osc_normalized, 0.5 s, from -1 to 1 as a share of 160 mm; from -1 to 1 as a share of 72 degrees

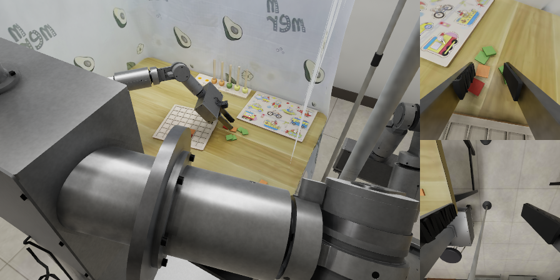R 422 -525 160, 4 2 -100, 0 -100 -2, 96. L 614 -35 44, 16 -67 -72, -93 -34 11, 42. Camera -205 -416 890, 60 35 -72, 50 -87 -1

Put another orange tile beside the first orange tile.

[0.000, 0.000, 0.000, 0.000, 0.000, 0.000, -1.00, 0.062, -0.029, -0.046, -0.052, -0.089, -0.065, 0.12]
